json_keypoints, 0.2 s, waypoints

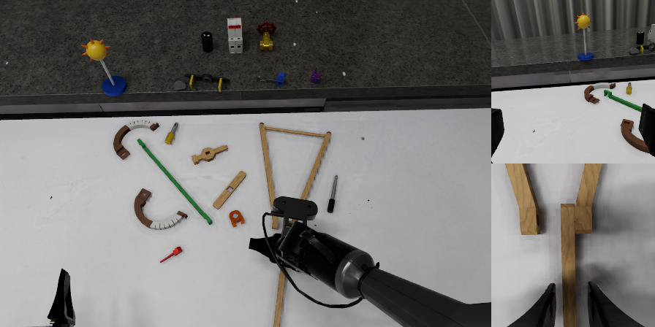R 259 -117 24, 25 -5 -97, -22 -97 -1, 20. L 188 300 189, 100 2 -7, 1 -100 -10, 100. Camera 91 -23 710, 48 -2 -88, -5 -100 0
{"right": {"points": [229.5, -110.6, 140.3, 263.7, -97.2, 24.4, 254.8, -136.1, 24.1]}, "left": {"points": [68.0, 297.2, 198.4, 188.4, 240.1, 183.7, 186.8, 359.3, 195.3]}}

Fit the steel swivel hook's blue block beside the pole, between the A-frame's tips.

{"right": {"points": [225.8, -105.6, 176.7, 260.8, -92.1, 61.0, 252.2, -131.1, 60.7]}}
